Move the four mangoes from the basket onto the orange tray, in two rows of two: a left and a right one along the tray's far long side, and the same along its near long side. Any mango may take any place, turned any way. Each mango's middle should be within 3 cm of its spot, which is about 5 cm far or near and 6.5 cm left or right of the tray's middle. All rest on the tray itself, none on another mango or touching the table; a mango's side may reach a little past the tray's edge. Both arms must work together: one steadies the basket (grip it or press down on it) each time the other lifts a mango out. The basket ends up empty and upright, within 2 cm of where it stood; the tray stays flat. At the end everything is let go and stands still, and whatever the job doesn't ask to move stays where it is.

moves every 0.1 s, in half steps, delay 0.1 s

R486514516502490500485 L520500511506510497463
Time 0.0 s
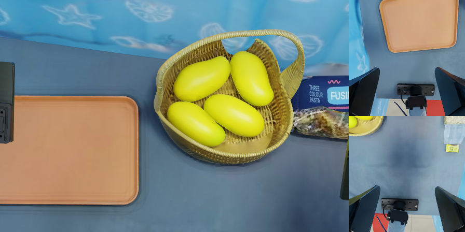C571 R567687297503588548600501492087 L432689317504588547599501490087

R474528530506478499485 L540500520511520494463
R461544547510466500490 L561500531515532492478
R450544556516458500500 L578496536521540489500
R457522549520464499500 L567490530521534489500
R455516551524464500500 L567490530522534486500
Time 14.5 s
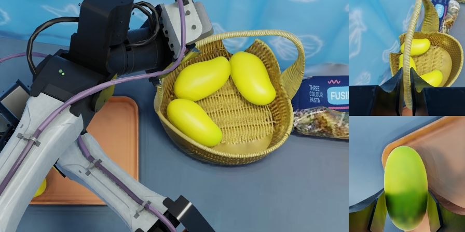C571 R426753310433574490528537589055 L509699349582541539536515408009

R500510484492494503490
R500510484492494501490
R500508486492494501490
R500508486494494501490
R500508486494494501490
R500508486494494501490
R500508486494494501490
R500508488494494501490
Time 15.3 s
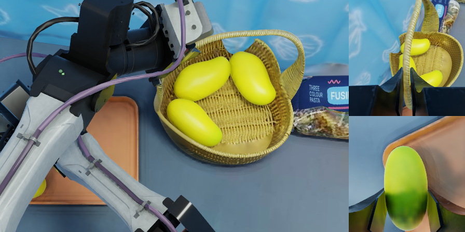C571 R426753309433573489527538589055 L509699349582541539536515408009

R502508490494496501490
R503508491
R505508495
R506508497
R506508497
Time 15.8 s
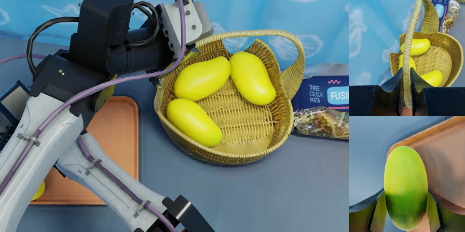C571 R425753308432572486525540588055 L509699349582541539536515408009

R506508499
R504508499
R504506499
R504506499
R504506499
R504506499
R504506499
R504506499
R504506499
R504506499
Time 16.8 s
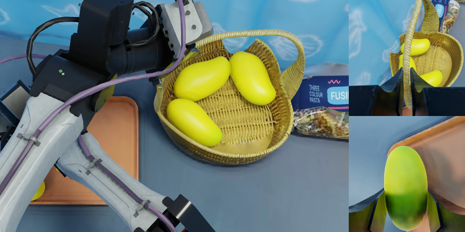C571 R425753308431571486524541588055 L509699349582541539536515408009

R504504499
R502506500
R502504500
R504504499502500498516
R502504500502500498516
R502504500502500498514
R501504506
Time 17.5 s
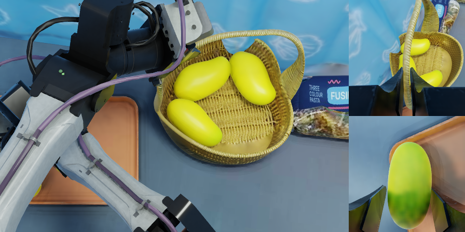C571 R425754307431571484523542588068 L509699349582541539536515408009

R501504506504502497500
R501504506504502497500
R513478516510508500500
R524452525515514504500
R544430526519522507500
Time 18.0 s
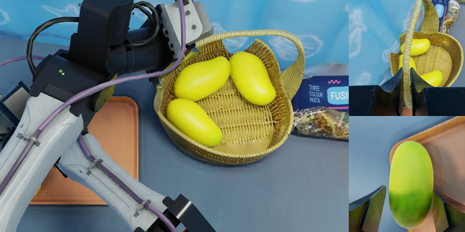C571 R426754306430570485522541588068 L509699349582541539536515408009

R559408525524530510500
R566400522529534516500
R563392527534538523500
R528390540535530527500
R519384546537528533508
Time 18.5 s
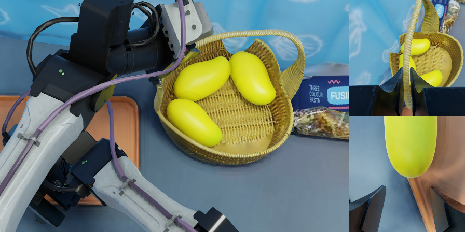C571 R445754298435576495536538585068 L509699349582541539536515408009

R519378548538526537508
R540376536538526537505
R543366540538526539500
R541364544538526539500
R543368544536526539500
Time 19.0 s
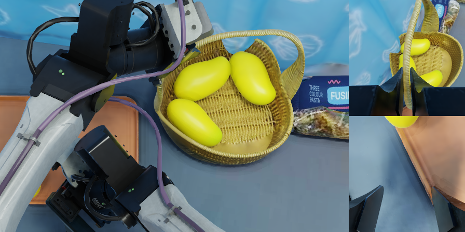C571 R460750295431572507544534583076 L509699349582541539536515408009

R521378547534520535500
R525382547533520533500
R533382545533520533500
R552384538531522534500
R533384541531518534500
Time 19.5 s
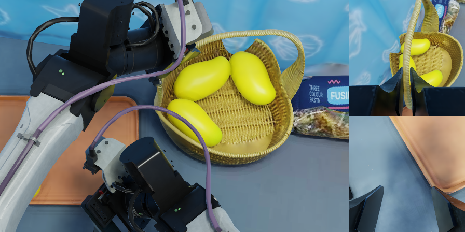C571 R474746294429568518551532579076 L509699349582541539536515408009

R531384544531514534500
R535388541530514534500
R552388538528514534500
R536390539529512532500
R533392543529510530500
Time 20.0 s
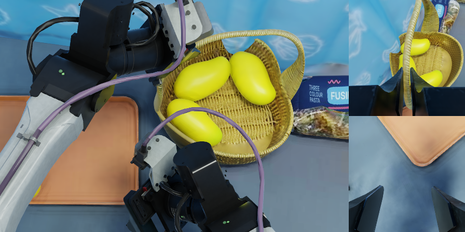C571 R488741297428563529559534573076 L509699349582541539536515408009

R540398548527510528500
R555398552525510529500
R544404546526508524500
R537410545524504523500
R540416550519504521500
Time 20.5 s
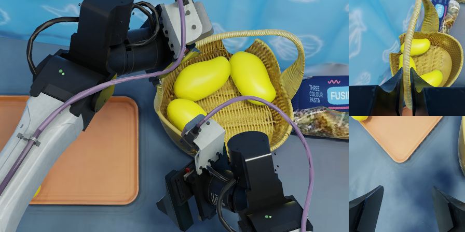C571 R499736303427556538564538567076 L509699349582541539536515408009

R552416561517508520500
R540418561519506517500
R531426568519504515500
R532436574514504514500
R542444587510506513500
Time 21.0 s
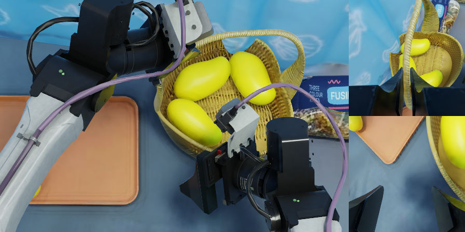C571 R509735311426554541566545560076 L509699349582541539536515408009

R536440575514506510500
R523454573511504508500
R523474583509508503500 L501500494
R525488599506512499500 L501502492
R528488593509514495500 L502504488494504501492
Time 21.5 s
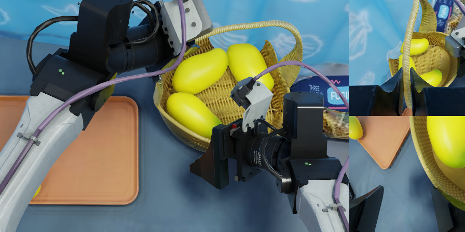C571 R512738319423553535563557553076 L508697351581540543539518410009

R526490589511516490500 L503512483492506501492
R519484586514514488500 L505518479490506502491
R516482589514514488500 L505520477488506502491
R513486585516514487500 L505522477488506502491
R514488581516514485500 L506524475486506504491
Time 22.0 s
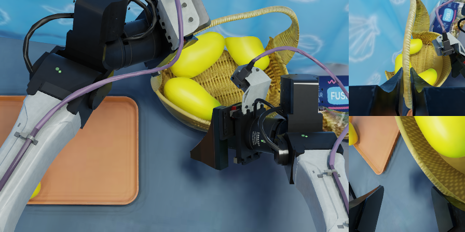C571 R512741325424556532565561546075 L508695353581538544540520410009

R514492577518514485500 L506524475488506504491
R512496577518514485500 L504524475488506504491
R512500577518512485500 L505526477488506504491
R510504579518512483500 L505526477488506504491
R510508579520512483500 L505526477486506504491
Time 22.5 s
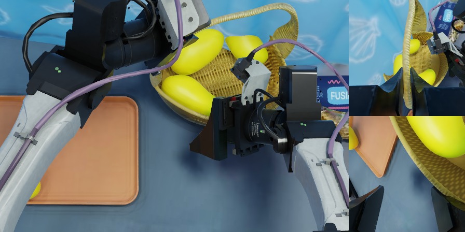C571 R512741328424558531565563542075 L508695353582537544539521410009

R511508573522512482500 L503528479486504502491
R511508569524510482500 L503528479486504502491
R512506567524510482500 L503530481486502504491
R512506567524510482500 L501530482486502504491
R512506565524510482500 L502530484486502504491
